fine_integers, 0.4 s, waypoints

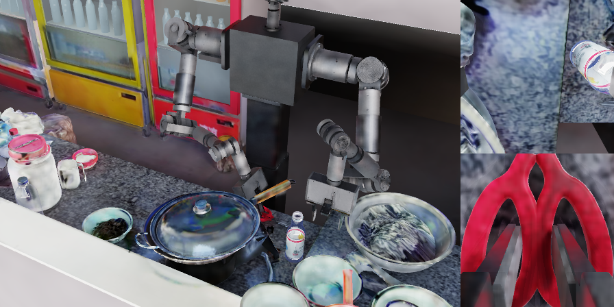R 272 104 29, 3 42 -90, 100 -10 -1, 16. L 459 417 257, 2 -2 -100, 1 -100 2, 80. Camera 1718 737 1381, -73 -39 -56, -47 88 0
27158,10378,2895,-20773,-18831,-4552,1637,45929,41731,25662,31176,134,349,8000

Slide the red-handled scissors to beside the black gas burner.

27457,12576,2949,-21144,-18533,-4624,0,45930,41725,25674,31166,108,345,8000
